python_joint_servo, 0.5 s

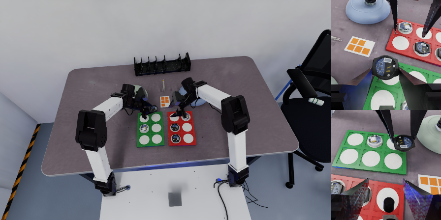R joints 22 120 93 -48 -42 -68, 371 -21 89, -9 69 -71, 99 11 -2, 60. L joints -15 107 74 -27 37 48, 395 89 92, 20 -69 -70, -96 -29 2, 46. Camera -169 34 919, 55 -2 -83, -6 -100 -1
right.servo_j([0.392, 2.095, 1.622, -0.830, -0.726, -1.184])
right.gripper.move(0.060)
left.servo_j([-0.264, 1.873, 1.288, -0.478, 0.651, 0.846])
left.gripper.move(0.046)

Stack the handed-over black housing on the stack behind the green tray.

right.servo_j([0.370, 1.999, 1.443, -0.788, -0.745, -1.255])
right.gripper.move(0.061)
left.servo_j([-0.082, 1.863, 1.293, -0.485, 0.636, 0.830])
left.gripper.move(0.033)
